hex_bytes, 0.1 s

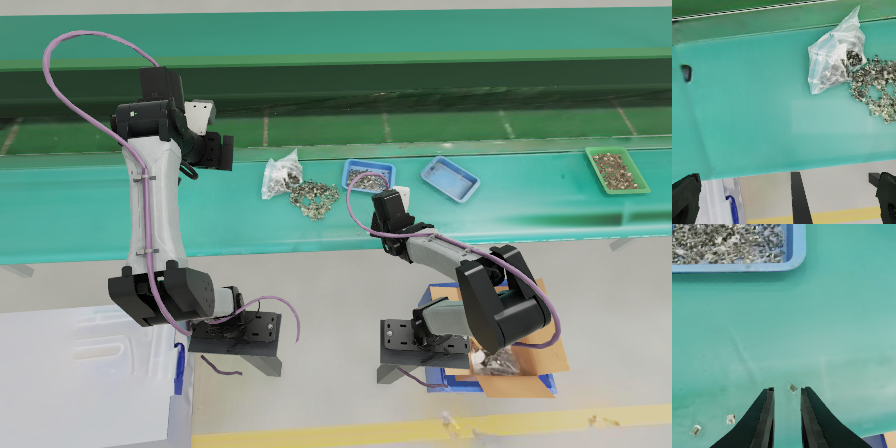R 156 824 472, 6 74 67, 99 3 -12, 13. L -258 587 482, 1 88 48, 100 2 -5, 90. Camera 894, 2 87 48, 100 -2 0

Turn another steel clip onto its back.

80B84B7FB7FC7B57FED7F800800800800800800000
